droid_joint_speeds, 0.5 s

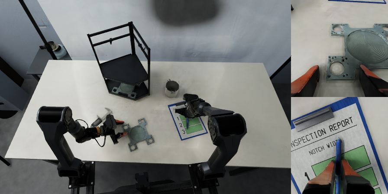R joints 3 104 -45 -8 24 21, 322 -264 17, 24 -3 -97, -12 -99 0, 12. L joints -5 112 -15 61 -58 4, 238 111 14, 32 -78 -54, -92 -38 0, 64. Camera -102 -38 920, 52 2 -86, 2 -100 -2

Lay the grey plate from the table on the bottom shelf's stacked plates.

[0.00, -0.01, -0.02, 0.01, 0.03, -0.01, 0.76, -0.02, 0.01, 0.01, -0.04, -0.01, 0.02, 0.68]
